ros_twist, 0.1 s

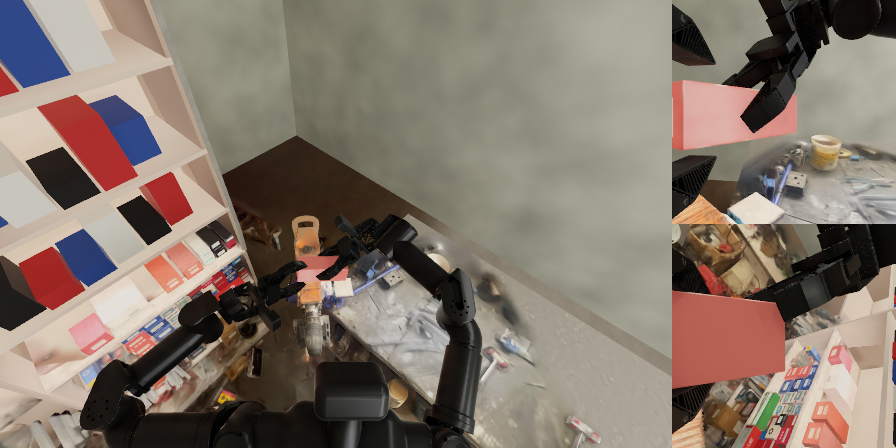R 486 111 313, -33 76 -56, 94 24 -23, 65. L 456 151 339, 65 -72 -25, -25 11 -96, 81. Camera -62 17 1206, 65 4 -76, 7 -100 1

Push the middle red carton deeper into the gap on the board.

right_twist: {linear: {x: 0.000, y: 0.000, z: 0.000}, angular: {x: 0.00, y: 0.00, z: 0.00}}
right_gripper: {position: 0.025}
left_twist: {linear: {x: 0.054, y: -0.071, z: -0.027}, angular: {x: 0.00, y: 0.00, z: 0.00}}
left_gripper: {position: 0.082}
